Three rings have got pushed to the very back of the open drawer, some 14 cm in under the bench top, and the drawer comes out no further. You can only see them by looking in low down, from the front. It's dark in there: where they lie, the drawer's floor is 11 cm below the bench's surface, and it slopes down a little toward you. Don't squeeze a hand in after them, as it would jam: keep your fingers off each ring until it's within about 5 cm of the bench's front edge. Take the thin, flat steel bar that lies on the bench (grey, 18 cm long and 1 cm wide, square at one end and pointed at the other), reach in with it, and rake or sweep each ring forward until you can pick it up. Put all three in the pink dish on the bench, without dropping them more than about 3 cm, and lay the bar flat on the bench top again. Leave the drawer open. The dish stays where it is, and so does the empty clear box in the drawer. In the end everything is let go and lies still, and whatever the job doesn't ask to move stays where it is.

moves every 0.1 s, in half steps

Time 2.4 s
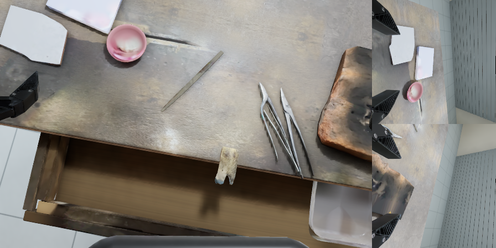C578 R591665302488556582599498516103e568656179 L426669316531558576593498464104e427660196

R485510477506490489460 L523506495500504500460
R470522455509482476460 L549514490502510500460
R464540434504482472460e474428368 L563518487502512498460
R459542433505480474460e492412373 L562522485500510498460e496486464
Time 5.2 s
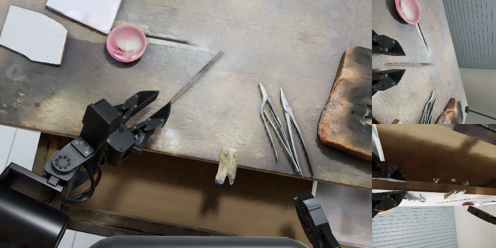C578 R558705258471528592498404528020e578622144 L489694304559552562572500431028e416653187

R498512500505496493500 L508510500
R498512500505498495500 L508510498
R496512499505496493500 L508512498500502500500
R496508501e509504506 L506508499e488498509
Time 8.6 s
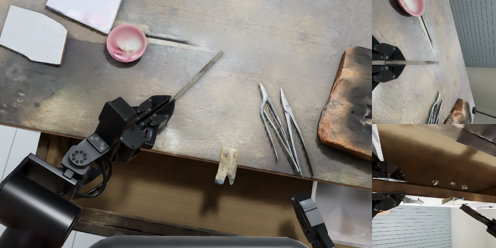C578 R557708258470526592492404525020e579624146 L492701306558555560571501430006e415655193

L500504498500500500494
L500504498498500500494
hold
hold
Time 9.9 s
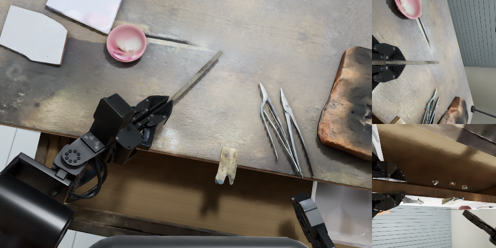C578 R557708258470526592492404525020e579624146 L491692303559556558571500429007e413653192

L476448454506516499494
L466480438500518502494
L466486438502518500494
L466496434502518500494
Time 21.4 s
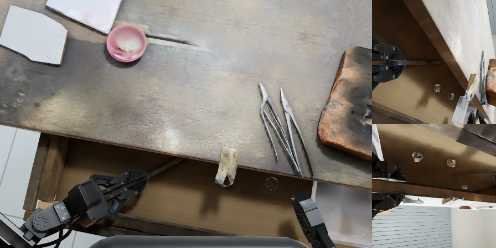C578 R557708258470526592492404525020e579624146 L476728270570557543551502414006e398639183

L439498523501460496494
L439498523499462496494
L436500524500462498494
L438498525502460498494
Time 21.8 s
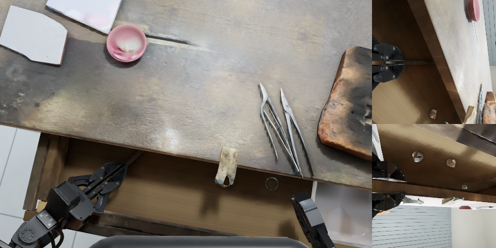C578 R557708258470526592492404525020e579624146 L463727276557555561573502432006e403637175

L440498525502460498494e545498460
L446500526502460498494
L451500529502460498494
L476508542501474496494
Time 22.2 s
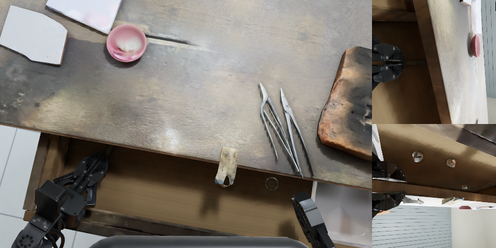C578 R557708258470526592492404525020e579624146 L453728281539554575588501453006e411638170

L495512554503488495494
L519510561505498497494
L538512553505504497494
L546506525504518497494
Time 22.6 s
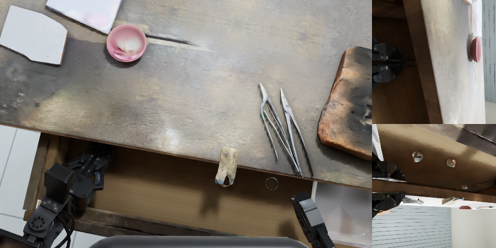C578 R557708258470526592492404525020e579624146 L458730290541551576588500453006e414644176

L547500502502528500494
L536500488500534502494
L533500483500538500494
L523502485500538502494
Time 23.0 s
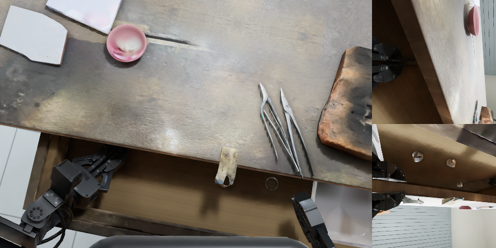C578 R557708258470526592492404525020e579624146 L466730287558551563574500432006e408645182

L520502488500538502494
L518500488500538502494
L516502488500538502494
L518502480501538504494
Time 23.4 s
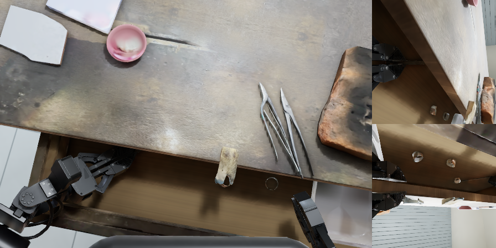C578 R557708258470526592492404525020e579624146 L471731283573552544552500414006e401645190

L519502474501538504494
L520500467500536502494
L513500473499530504494
L508500482499522504494
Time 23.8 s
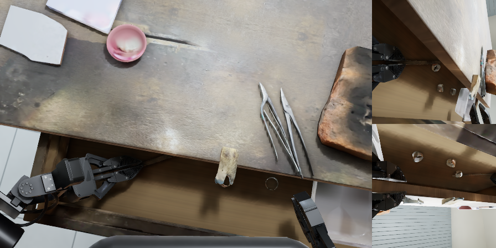C578 R557708258470526592492404525020e579624146 L474731276580554525530500405006e397645196

L507496486500512502494
L505496487
L505496483500504502494
L505498483
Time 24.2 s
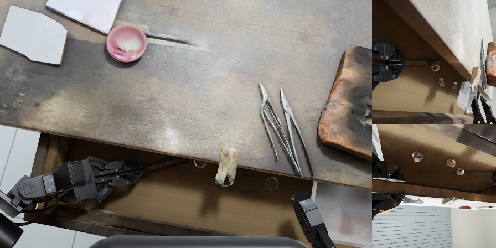C578 R557708258470526592492404525020e579624146 L475730273581555522526501403006e395644196

L505498487
L503500487498502502494
L503498487
L504496489
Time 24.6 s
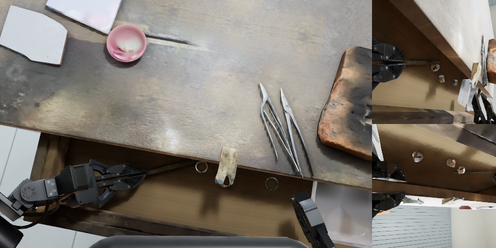C578 R557708258470526592492404525020e579624146 L476730270580556521525501403006e395643195

L501500494
hold
hold
hold
R498500500497510513500 L496472501
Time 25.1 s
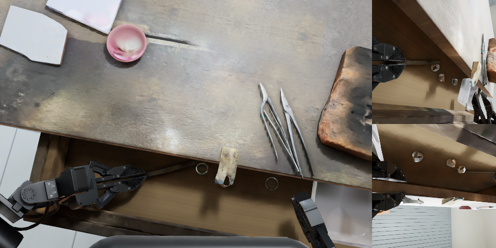C578 R558708258471526592494403525020e579624146 L476729270580556521525500403006e394642194

R496502499495522526500 L494442499
R491504496494524528500 L483438479
R491506498492522528500 L472452455
R494504499494514520500e500500500 L474474456
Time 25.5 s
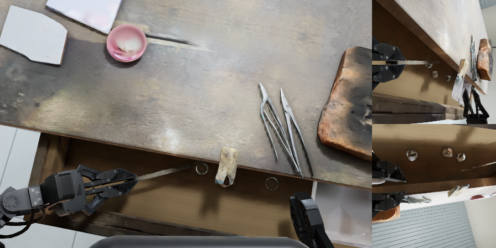C578 R557708258481526595516406529020e574625144 L472719266580556521525501403006e388633190

R493504497496514519500e504498501 L476464466498502498494
R493504497495518524500 L476444472
R493504495494514520500 L479456478
R493504497494514520500 L485454487
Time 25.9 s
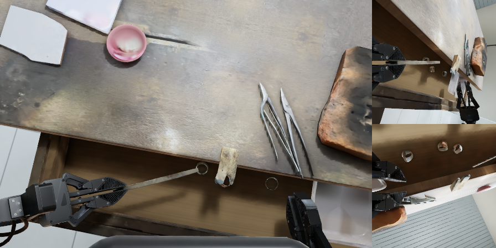C578 R557709258488527596533410529020e573625144 L468710262581555521524500403006e383624187

R493504497495518524500e498498498 L487438497e489458478
R491502498496514519500e508498500 L490446500e493468479
R489502498494512520500 L493448504
R494502499493518524500 L494438509
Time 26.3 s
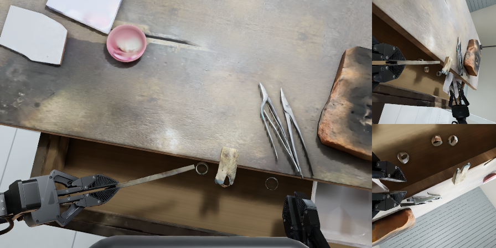C578 R556709259495529596550418528020e572625144 L466698263581555521524500403006e381618184

R493502497495516517500 L498448509
R491504498496516519500e504498499 L509462525500490500494
R494506499494522528500e508498500 L522464544500480500494
R488502501495512517500 L521470532502488500494
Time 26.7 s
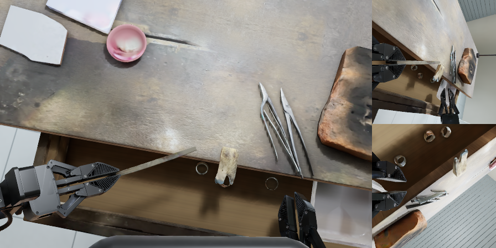C578 R555711258503533594566428523020e571625143 L468690268579556526532500405006e381617183

R492500502495512517500 L524484538502488500494
R496502501495518524500e500498500 L532494557502480500494
R494500499496514519500e511498502 L536488546504486497494
R490502500496512519500 L537486547504486497494e523550512
